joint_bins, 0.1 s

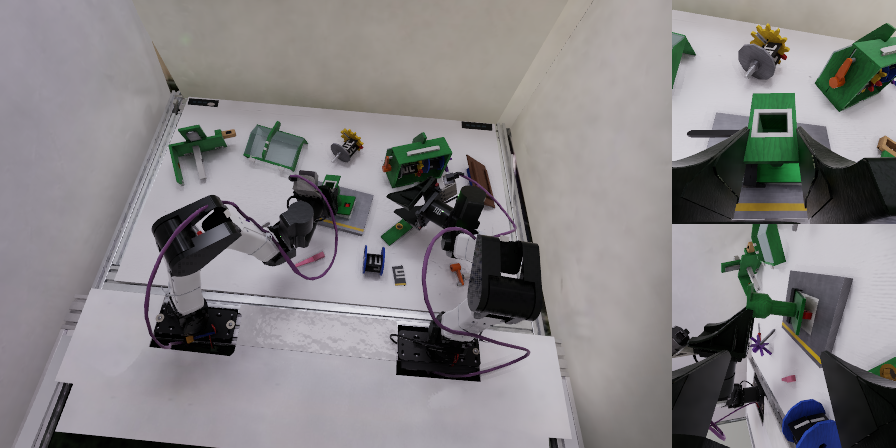R joints -5 91 30 39 -52 56, 343 -178 123, 62 75 -23, 8 -35 -93, 88. L joints -51 107 40 63 -38 -19, 367 12 120, 97 -22 -5, -20 -94 27, 44. Camera -161 -50 922, 47 3 -88, 10 -99 2

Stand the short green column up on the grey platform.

128 128 128 128 128 128 255 126 130 131 127 125 133 0
